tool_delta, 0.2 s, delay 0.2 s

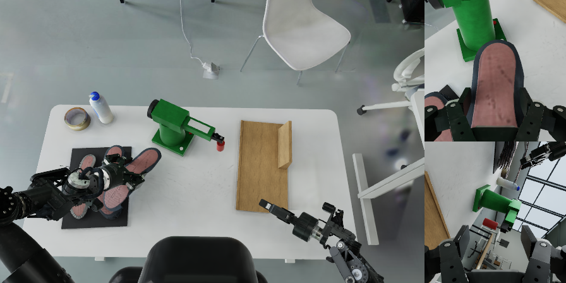R 184 994 219, -79 27 55, -38 -92 -10, 67. L -232 1024 347, 43 76 49, 72 4 -69, 68. Camera 1179, 2 92 40, 100 -2 0

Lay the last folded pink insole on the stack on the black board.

R473491482505498500520 L466450488520495470484
